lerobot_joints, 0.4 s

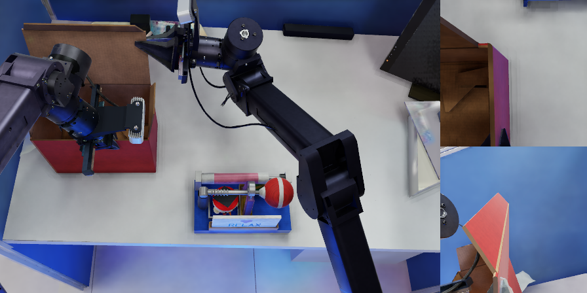R joints 26 146 120 41 -62 31, 501 107 253, 2 99 14, 95 2 -31, 3. L joints -14 106 94 -71 21 75, 350 161 144, 1 -39 -92, -100 -2 0, 2. Camera 6 4 868, 43 -5 -90, -1 -100 5
{"right_j1.pos": 26.4, "right_j2.pos": 146.4, "right_j3.pos": 120.4, "right_j4.pos": 41.1, "right_j5.pos": -61.9, "right_j6.pos": 31.0, "right_grip.pos": 3, "left_j1.pos": -14.1, "left_j2.pos": 106.4, "left_j3.pos": 94.4, "left_j4.pos": -71.3, "left_j5.pos": 20.7, "left_j6.pos": 74.7, "left_grip.pos": 3}

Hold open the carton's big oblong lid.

{"right_j1.pos": 25.5, "right_j2.pos": 152.1, "right_j3.pos": 130.0, "right_j4.pos": 33.3, "right_j5.pos": -60.6, "right_j6.pos": 47.3, "right_grip.pos": 0, "left_j1.pos": -14.1, "left_j2.pos": 106.4, "left_j3.pos": 94.4, "left_j4.pos": -71.3, "left_j5.pos": 20.7, "left_j6.pos": 74.7, "left_grip.pos": 0}
